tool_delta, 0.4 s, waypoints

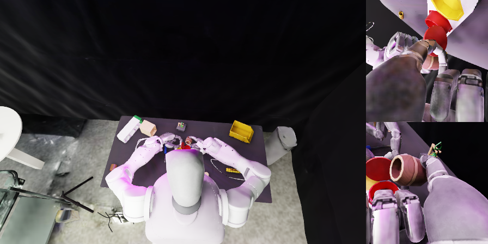R 35 1256 566, -83 11 55, 14 -91 39, 44, tips -48 -70 200, -47 -128 201, -25 -78 97, -4 -80 91, 14 -84 82. L -33 1282 545, 73 65 -23, 30 1 95, 12, tips -39 91 189, -40 113 191, -22 83 95, -3 85 90, 15 90 78. Camera 1357, -1 87 50, 100 1 0

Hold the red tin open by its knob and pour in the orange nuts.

R499490499494498470486t500500500i500500500l500500500 L500500500500500500494t500500500
